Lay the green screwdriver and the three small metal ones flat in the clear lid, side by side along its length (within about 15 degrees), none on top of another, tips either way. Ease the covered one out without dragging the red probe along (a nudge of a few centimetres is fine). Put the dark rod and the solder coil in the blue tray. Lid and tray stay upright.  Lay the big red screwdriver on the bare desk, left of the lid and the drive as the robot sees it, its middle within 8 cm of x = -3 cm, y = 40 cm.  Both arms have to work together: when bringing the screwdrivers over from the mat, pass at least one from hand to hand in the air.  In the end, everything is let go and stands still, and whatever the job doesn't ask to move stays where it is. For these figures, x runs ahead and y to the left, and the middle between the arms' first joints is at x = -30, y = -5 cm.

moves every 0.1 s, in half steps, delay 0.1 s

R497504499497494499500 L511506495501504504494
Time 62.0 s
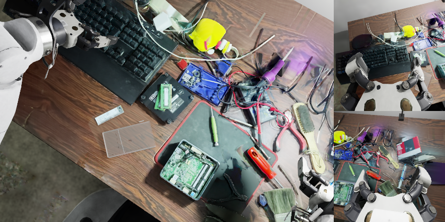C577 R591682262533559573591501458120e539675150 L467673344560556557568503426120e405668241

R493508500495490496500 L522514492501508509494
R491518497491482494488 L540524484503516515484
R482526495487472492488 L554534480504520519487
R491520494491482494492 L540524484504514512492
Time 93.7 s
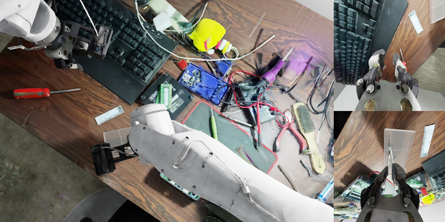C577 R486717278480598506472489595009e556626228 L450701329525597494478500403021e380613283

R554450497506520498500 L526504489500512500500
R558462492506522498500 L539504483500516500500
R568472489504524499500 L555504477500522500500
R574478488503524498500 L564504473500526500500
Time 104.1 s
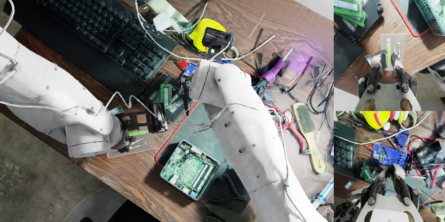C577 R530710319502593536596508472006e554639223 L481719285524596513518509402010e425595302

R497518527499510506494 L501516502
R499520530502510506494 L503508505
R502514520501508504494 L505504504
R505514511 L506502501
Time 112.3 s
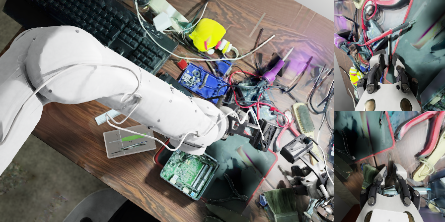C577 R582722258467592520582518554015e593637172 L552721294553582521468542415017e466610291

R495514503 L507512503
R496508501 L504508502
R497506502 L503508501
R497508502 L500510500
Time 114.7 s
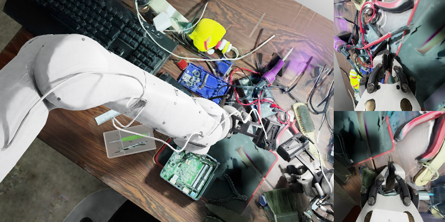C577 R581724259467592520583518554006e593638173 L555722296554581522468543416000e467612289

R499478498 L489484495
R501464502 L492480498497500502514
R505458507 L495482503496498501513
R504462509 L494486502496498501510
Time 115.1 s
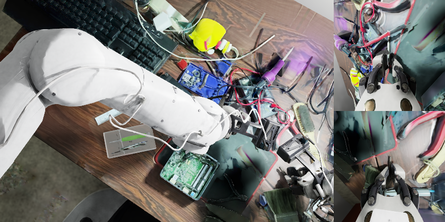C577 R581721258467592519582519553006e593637172 L553720295553583520467542415007e466610290

R504468509 L494490502
R503476508 L496492501
R503470508 L492486498496500501500
R503460508 L489476498492498503500
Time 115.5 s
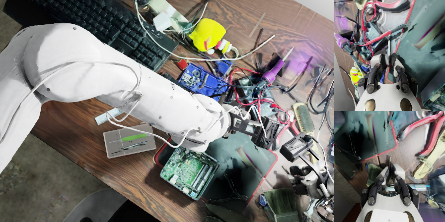C577 R581717258467592519582519553006e594636171 L552719295552583519467540414012e465609291

R504468509 L494480502
R504482509 L499490503
R502490506
R502490506
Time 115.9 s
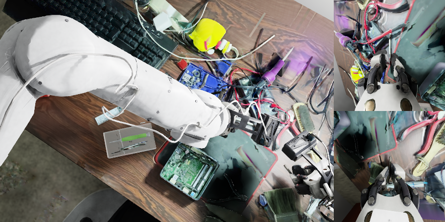C577 R581713258467592519582519553006e595634171 L551716295551584517467538413012e464606292

R503490505
R503494505
R499496503
hold
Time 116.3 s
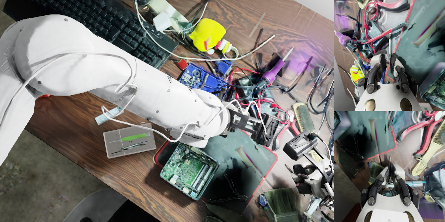C577 R581713259467592520583518553006e595634171 L551716295551584517468537413012e464606292

hold
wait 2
L509512499497502499500
L518522497494502502500
L516516499
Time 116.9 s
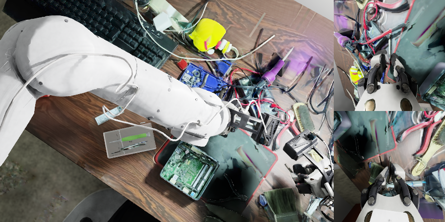C577 R581712259467592520583518553006e595634171 L552717295551585515467536413012e464607292

L516512499496500501500
L514516500494500502500
L516516499
L512512499497500499500
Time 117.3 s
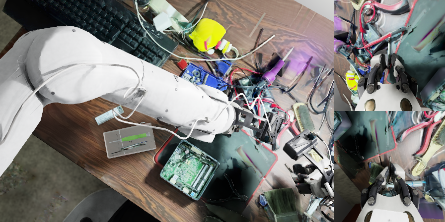C577 R581712259467592520583518553006e595634171 L554720295550586512466532411012e466611290

L510510498
L510512500
L510510498
L509510499
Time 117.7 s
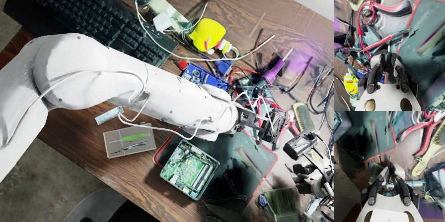C577 R581712259467592520583518553006e595634171 L556722295550586511466531411012e467613289

L507510500
L504508499500502500488
L502504499500502500488
L502502499500500500494
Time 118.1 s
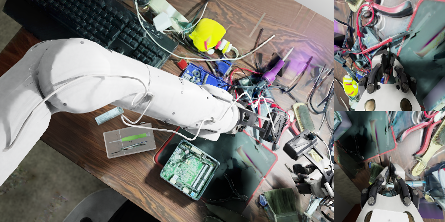C577 R581712259467592520583518553006e595634171 L557723295550586511466531411006e468614288

L501502497501500502495
L501502497501500502495
hold
hold
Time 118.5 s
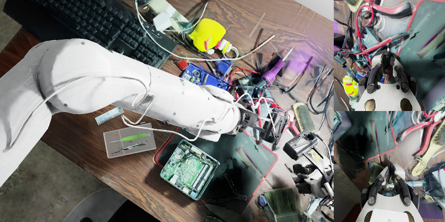C577 R581712259467592520583518553006e595634171 L557723295549586511466531411006e469614288

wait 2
L497498499
L496492501
L488490496
L483488497
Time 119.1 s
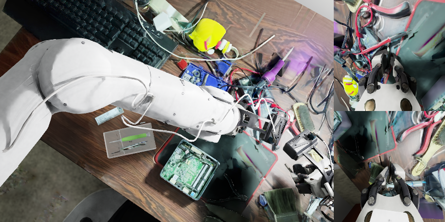C577 R581712259467592520583518553006e595634171 L557723294549586511466531411006e468614288

L478488493
L475486493
L477474494
L479460498
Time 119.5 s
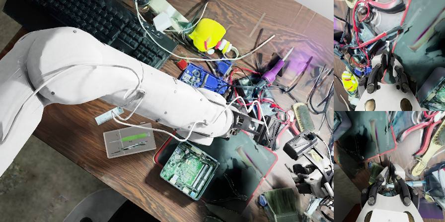C577 R581712259467592520583518553006e595634171 L552721292549587511466530411006e465610291

L478448500
L474442498
L463448496498494497495e451468527
L454456497496488498495e443476527
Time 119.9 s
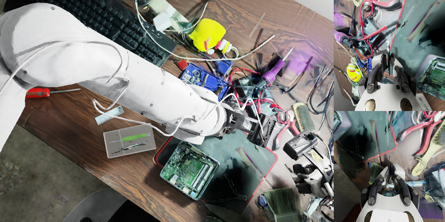C577 R581712259467592520583518553006e595634171 L546712292549587512467531411006e460603295

L448468495493486500495
L448470495494486499495
L444478497494486499495
L442486497494486499495
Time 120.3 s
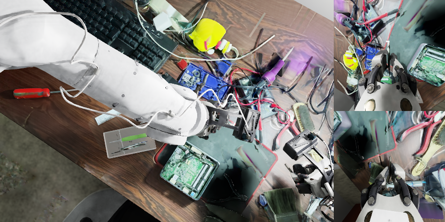C577 R581712259467592520583518553007e595634171 L535707291548587513476527407006e449599299

R486490515501496497494 L437492497494486499495
R470480530504494495494 L436496496493486500495
R450474544507490495494 L447498498494488499495e446506510
R444478546504488495494 L456496499497490499495e451508507
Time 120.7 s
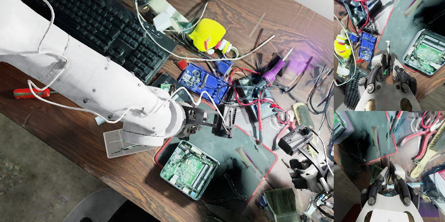C577 R577710263468593521582516555006e595634173 L523706291546588514485524404006e439597301

R444480549504488495494 L461498496496490501495
R441486545505490494494 L463496496494490499495
R440492544505490494494 L460498498496490498495
R435496543504488495494 L457498498497490499495
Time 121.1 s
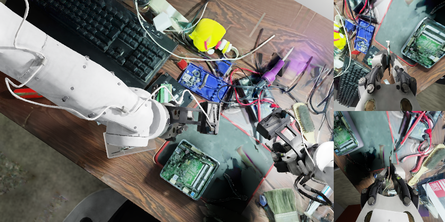C577 R567706272471593522579510561006e593635181 L514706291545588515493521402006e431598302

R459500526503494498494 L476496497
R462502526503494498494 L477496499497496499495
R452504533504492495494 L468496500497492499495
R435502543504490495494 L460498501497490499495
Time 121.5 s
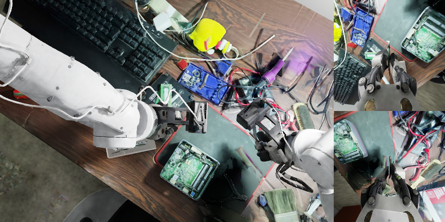C577 R558706279472593524576506565006e590637187 L508706290544589516497519402006e426598302

R461502525502494496494 L477496499
R462502526502494496494 L478496500499494498495
R453504535504492495494 L471494500499492498495
R435502543504490495494 L461498500497492499495e452506494
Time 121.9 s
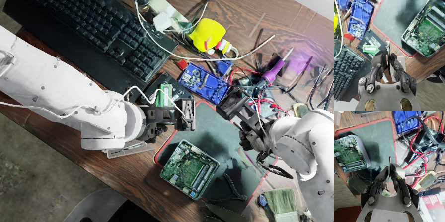C577 R548706286473593525573502569006e586638194 L501706290542589517503517402006e420598302

R461502525502494496494 L478496500e465506495
R461502525502494496494 L476500497496494498495
R453504535504492495494 L471502496496492498495
R435500543504490495494 L462508497496490501495
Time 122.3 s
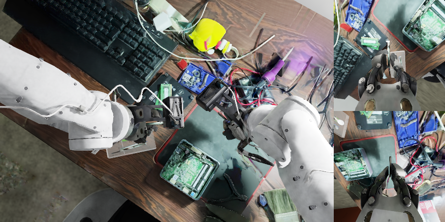C577 R539706292475593526569499572006e581639202 L495707290542589517508515401006e413599301

R462500526502494496494 L479504498497494499495
R467506530502494496494 L480508499499494498495
R461512542504492495494 L476516500499492498495
R442510550505488494494 L467522498496490501495
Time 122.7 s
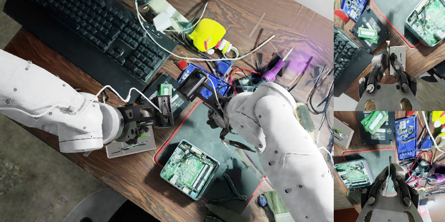C577 R530706299476593527566495575006e574639210 L489709290541590518513513402006e409600300

R458520556505490494494 L474522498497492499495
R474530561505490494494 L478522500497492499495
R487534558503492493494 L481520501497492499495
R492520535501496494494 L488512504
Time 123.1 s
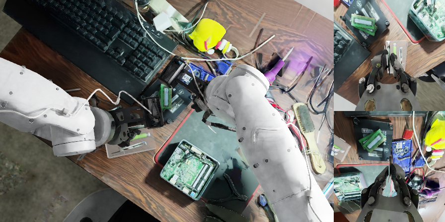C577 R523710311477593529559489580006e563638219 L484714289540590517518511402006e406602299

R499522523502498496494 L495512503
R503530522502496496494 L498514504
R502532520 L498516504
R500522514 L499510503e496514498
